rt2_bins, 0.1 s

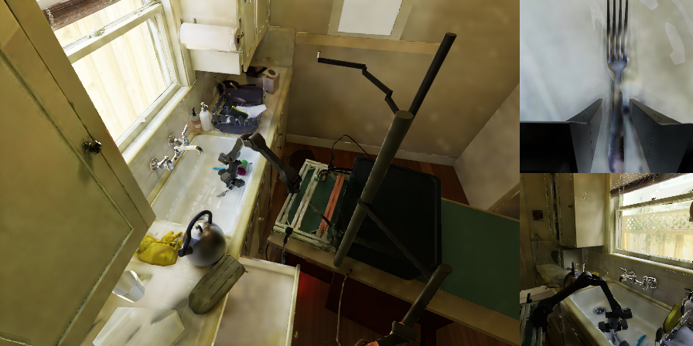R 412 -11 18, 7 34 -94, 97 -25 -2, 31. Camera -196 826 1250, 29 -61 -73, -90 -43 0

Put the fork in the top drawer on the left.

0 128 128 127 128 128 128 164
